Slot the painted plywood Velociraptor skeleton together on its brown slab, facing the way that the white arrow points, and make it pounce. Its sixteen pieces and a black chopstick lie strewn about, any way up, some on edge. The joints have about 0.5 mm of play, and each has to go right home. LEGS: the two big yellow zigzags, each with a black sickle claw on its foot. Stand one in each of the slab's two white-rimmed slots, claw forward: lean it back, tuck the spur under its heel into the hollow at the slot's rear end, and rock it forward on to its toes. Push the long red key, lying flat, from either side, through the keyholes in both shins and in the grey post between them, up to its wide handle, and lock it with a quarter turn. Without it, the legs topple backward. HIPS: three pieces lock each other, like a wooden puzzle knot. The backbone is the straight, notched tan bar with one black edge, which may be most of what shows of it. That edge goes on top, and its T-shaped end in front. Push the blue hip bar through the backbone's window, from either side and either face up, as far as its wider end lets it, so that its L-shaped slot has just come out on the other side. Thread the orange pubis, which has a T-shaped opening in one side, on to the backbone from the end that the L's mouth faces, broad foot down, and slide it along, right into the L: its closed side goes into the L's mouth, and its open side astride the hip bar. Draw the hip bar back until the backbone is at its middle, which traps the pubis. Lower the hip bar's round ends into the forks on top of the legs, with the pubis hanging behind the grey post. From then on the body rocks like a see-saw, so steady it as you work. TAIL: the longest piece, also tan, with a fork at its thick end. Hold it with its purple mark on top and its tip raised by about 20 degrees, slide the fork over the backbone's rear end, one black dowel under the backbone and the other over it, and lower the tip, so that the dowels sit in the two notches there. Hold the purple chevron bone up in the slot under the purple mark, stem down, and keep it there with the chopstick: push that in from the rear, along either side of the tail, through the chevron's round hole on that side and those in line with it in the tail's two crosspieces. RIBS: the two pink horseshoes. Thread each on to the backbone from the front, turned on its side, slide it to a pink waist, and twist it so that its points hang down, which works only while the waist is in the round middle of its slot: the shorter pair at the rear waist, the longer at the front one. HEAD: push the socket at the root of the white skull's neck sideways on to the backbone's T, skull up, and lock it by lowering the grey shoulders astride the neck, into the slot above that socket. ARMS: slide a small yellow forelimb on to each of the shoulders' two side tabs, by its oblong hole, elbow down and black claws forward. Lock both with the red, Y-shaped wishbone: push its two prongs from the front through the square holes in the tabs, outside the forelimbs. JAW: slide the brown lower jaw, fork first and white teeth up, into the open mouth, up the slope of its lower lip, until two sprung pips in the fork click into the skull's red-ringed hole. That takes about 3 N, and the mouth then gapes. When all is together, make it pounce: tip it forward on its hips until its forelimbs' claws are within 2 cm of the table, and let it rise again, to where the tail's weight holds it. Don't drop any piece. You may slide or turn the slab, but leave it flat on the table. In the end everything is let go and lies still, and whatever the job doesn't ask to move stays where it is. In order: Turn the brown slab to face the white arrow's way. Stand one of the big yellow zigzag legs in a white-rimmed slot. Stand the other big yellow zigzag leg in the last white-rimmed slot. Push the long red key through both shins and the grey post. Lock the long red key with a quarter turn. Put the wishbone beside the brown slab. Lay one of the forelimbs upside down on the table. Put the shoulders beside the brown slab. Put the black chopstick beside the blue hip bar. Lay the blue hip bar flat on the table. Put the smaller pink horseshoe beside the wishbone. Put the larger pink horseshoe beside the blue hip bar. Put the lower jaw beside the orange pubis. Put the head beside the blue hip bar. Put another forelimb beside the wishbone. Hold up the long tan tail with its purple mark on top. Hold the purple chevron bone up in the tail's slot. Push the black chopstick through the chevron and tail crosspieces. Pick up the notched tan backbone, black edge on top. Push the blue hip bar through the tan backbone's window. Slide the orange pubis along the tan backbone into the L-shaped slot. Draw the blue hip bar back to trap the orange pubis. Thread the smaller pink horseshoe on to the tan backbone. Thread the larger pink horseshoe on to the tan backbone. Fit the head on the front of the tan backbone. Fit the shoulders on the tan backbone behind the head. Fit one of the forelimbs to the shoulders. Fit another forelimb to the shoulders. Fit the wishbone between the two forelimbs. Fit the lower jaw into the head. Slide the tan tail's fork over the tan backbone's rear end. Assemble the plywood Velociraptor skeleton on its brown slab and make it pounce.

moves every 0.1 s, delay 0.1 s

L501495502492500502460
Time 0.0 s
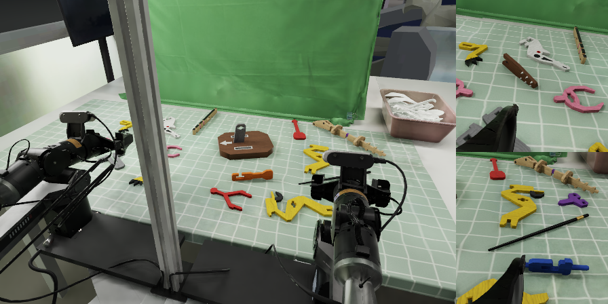C533 R568603381533533588594488469100 L421600427529526592596488473100

L503490505485501504460
L504487510480501506460
L505487514478501506465
L510489519478503507477
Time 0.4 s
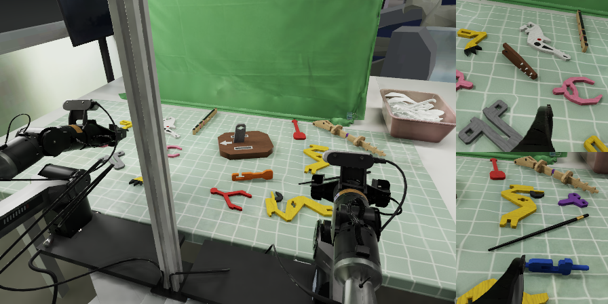C533 R568603381533533588594488469100 L422596429528541587596488474047

L515489523478505508491
L523489526482510508500
L528489527486513508500
L524492521491512506500
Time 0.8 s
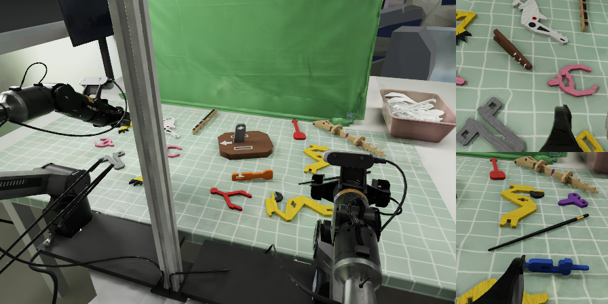C533 R568603381533533588594488469100 L427592437529562573595491470032

L527493519493514505500
L531493520494515504500
L530494519495515504500
L533495519496515503500
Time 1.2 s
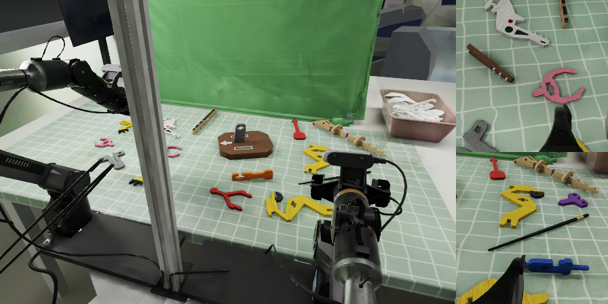C533 R568603381533533588594488469100 L436589444535569563590494457032

L536497519496517503500
L533498517496515503500
L535499517497516502500
L538500517498517502500
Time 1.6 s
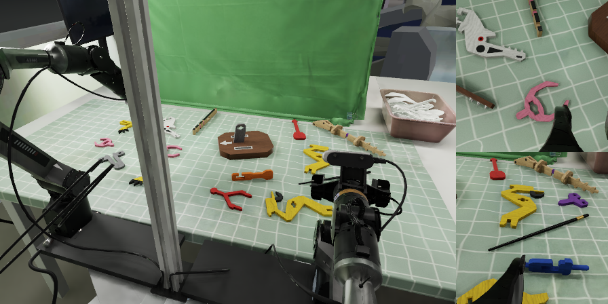C533 R568603381533533588594488469100 L447589450542573553581496442032

L536500516499516501500
L538502516499516501500
L540504515499516501500
L539504514499516501500
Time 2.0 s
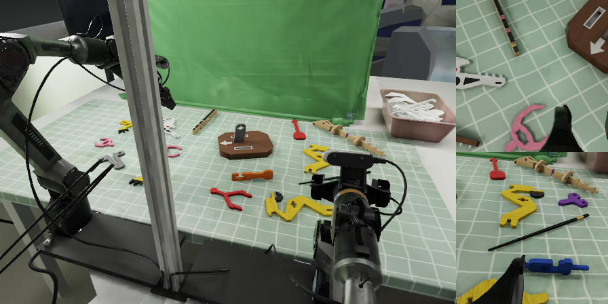C533 R568603381533533588594488469100 L458589456549575545570497429032

L540506513499516500500
L541508512499517500500
L541509511499517500500
L542511510500517499500
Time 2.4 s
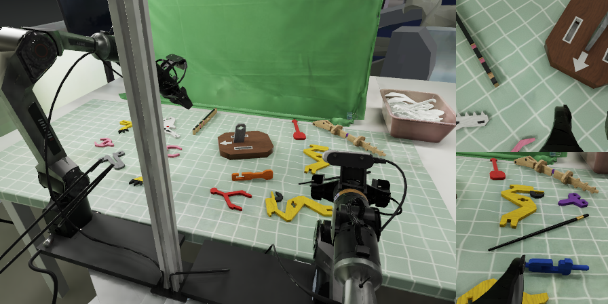C533 R568603381533533588594488469100 L471591461555576535556498417032

L543512509500517499500
L543513508500516499500
L543515507500516498500
L543516505501516498500
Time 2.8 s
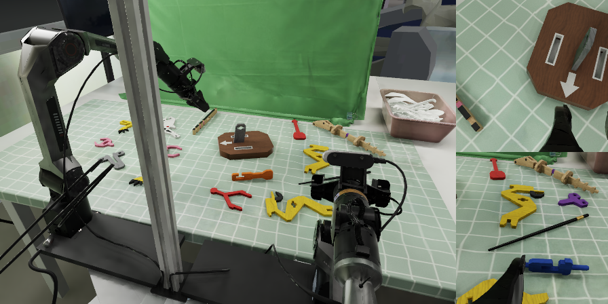C533 R568603381533533588594488469100 L484595465561575525540498409032

L541516504501516498500
L530511501500512498500
L525510499500510498500
L522509498500508498500
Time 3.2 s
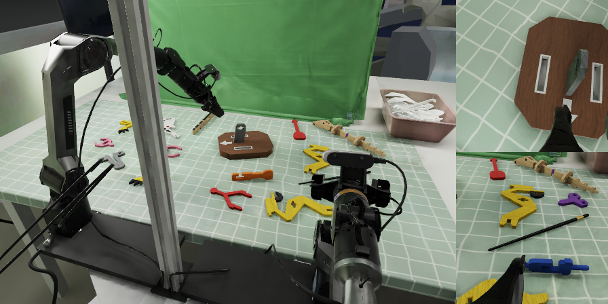C533 R568603381533533588594488469100 L495601467565574517526500403032

L522509498500508498500
L520508498500507498500
L517506498500506498500
L514505498499505498500
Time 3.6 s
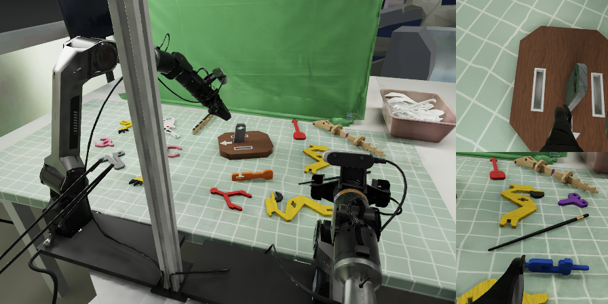C533 R568603381533533588594488469100 L501604468567573513519501402032

L512504497499504498500
L511504497499504498500
L512504497499504499500
L512504497499504499500
